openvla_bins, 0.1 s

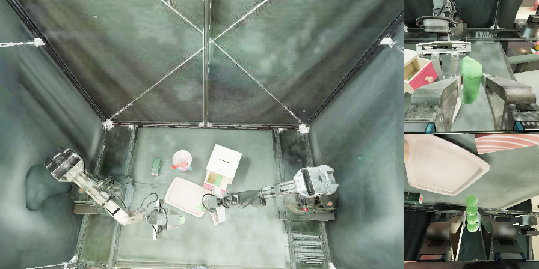R 3 348 1081, -78 33 52, 13 91 -39, 17. L -89 357 946, 94 17 30, -2 90 -43, 25. Camera 1237, 0 -44 -90

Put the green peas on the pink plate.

127 126 133 129 140 121 8 128 128 128 128 128 128 64
